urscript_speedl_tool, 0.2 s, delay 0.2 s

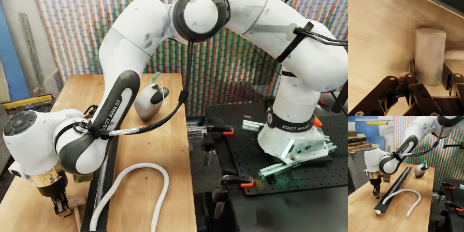R -324 695 393, 0 100 1, 46 0 -89, 34. Camera 707, 0 65 76, 100 0 0

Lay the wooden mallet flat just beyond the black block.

speedl(in_tool([-0.028, -0.032, -0.040, -0.01, 0.00, 0.56]), a=5)
rq_move(255)
